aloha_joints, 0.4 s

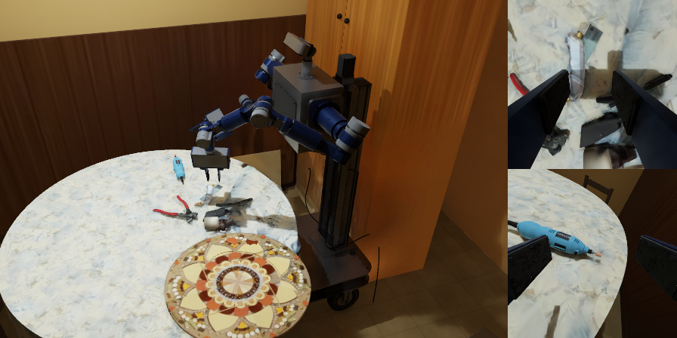R joints -139 69 120 -145 32 35 -15, 383 -401 129, 92 -2 -38, 11 -95 30, 86. L joints -31 116 69 -61 -12 -56 -91, 393 -49 118, -12 -23 -97, -91 42 1, 42. Camera 789 1534 1275, -29 -77 -56, -94 35 0
[-0.539, 2.021, 1.212, -1.065, -0.208, -0.972, -1.586, 0.49, -2.422, 1.207, 2.094, -2.538, 0.558, 0.603, -0.256, 1.00]

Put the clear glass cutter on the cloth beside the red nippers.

[-0.583, 1.993, 1.184, -1.132, -0.201, -0.950, -1.580, 0.49, -2.424, 1.201, 2.098, -2.533, 0.563, 0.598, -0.254, 1.00]
